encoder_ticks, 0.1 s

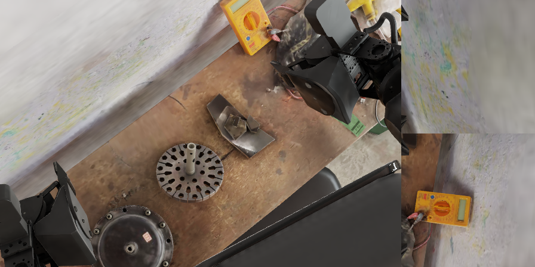R joints 31 -19 -5 -135 -8 59 15, 356 -258 154, 67 19 -72, 30 -95 3, 95. L joints 36 10 3 -138 5 46 -4, 373 241 179, 83 -8 -55, -13 -99 -5, 105. Camera 159 33 992, 16 -9 -98, -49 -87 0
2401,1837,1988,509,1958,2720,2218,95,2454,2164,2083,483,2100,2575,1998,105

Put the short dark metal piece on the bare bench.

2467,1836,2050,443,1943,2775,2140,90,2454,2164,2083,483,2100,2575,1998,105
